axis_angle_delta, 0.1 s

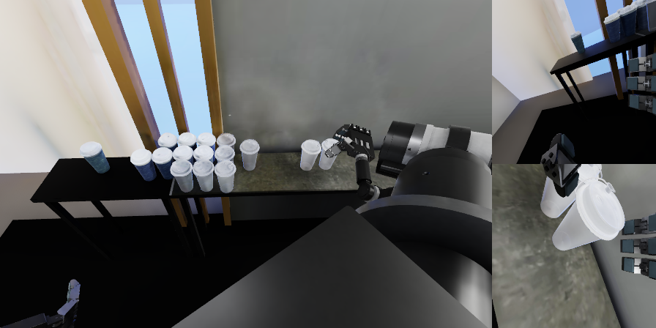R 464 -808 135, 37 18 -91, -17 98 13, 101, tips -110 -46 142, -150 -161 135, -125 -182 135, -98 -200 127. L 480 412 94, 89 31 -34, 32 -95 -3, 114, tips -112 41 144, -162 176 129, -136 197 130, -109 215 121. Base. Head -34 47. Camera 29 -37 880, 57 -38 -73, -55 -84 0

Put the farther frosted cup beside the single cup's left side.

right position: -0.8 0.4 0.9; rotation: 0.63 0.76 0.14 0.2; gripper: 10.0; thumb: 0.0 0.0 0.0; middle: -0.1 -0.1 0.0
left position: 0.0 0.0 0.0; rotation: 0.23 -0.86 0.45 0.1; middle: 0.0 0.0 0.0; ring: 0.0 -0.1 0.0
base: 0.0 0.0 0.0
head: 0.2 0.0
